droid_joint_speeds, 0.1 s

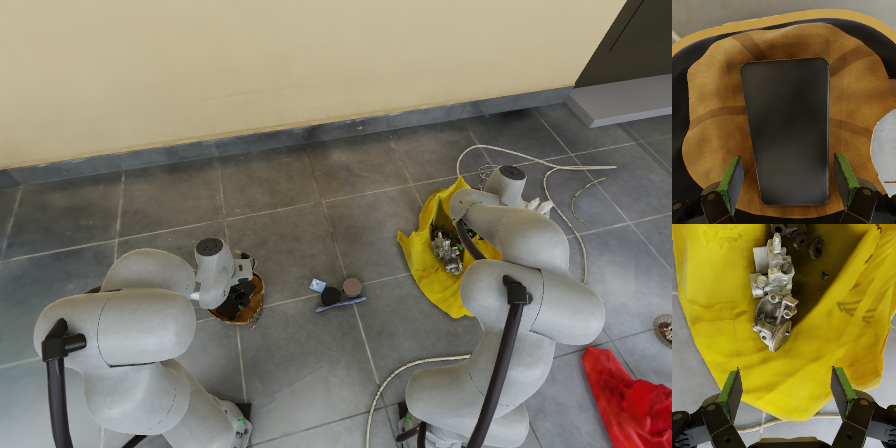R joints -17 8 -1 -123 0 131 -43, 527 -485 176, 0 0 -100, 42 -91 0, 82. L joints -42 -3 44 -162 10 158 22, 368 310 54, -1 3 -100, -49 -87 -2, 82. Camera -128 4 1224, 57 -3 -82, -1 -100 3

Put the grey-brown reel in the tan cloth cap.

[0.00, 0.00, 0.00, 0.00, 0.00, 0.00, 0.00, 0.05, 0.13, -0.23, -0.50, 0.13, -0.20, -0.39, -0.24, 0.06]
